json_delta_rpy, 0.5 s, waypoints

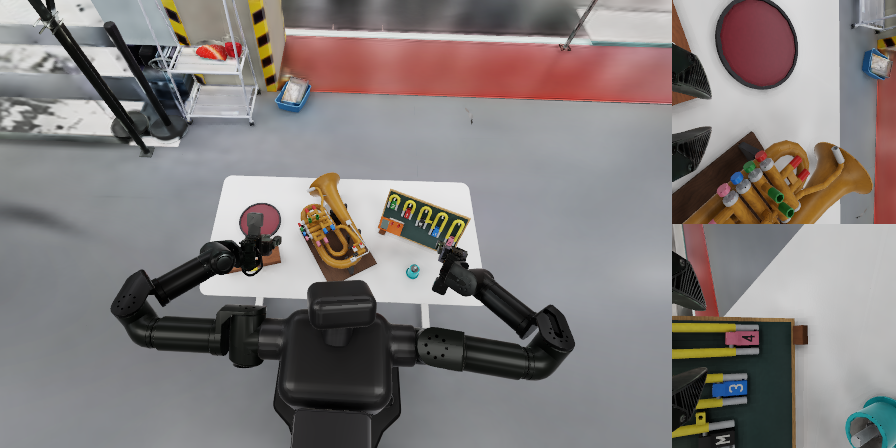R 432 -425 174, 63 -27 -73, 39 92 0, 55. L 426 268 202, 63 -12 -77, -9 -99 7, 28. Camera -147 -10 1415, 47 3 -88, 5 -100 -1

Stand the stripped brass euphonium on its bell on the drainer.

{"right": {"position": {"x": -25.3, "y": 11.3, "z": 32.8}, "rotation": {"roll": 0.1, "pitch": -0.5, "yaw": -0.1}}, "left": {"position": {"x": 38.4, "y": -58.4, "z": 33.0}, "rotation": {"roll": -2.6, "pitch": -8.5, "yaw": -11.5}, "grip": 0.31}}
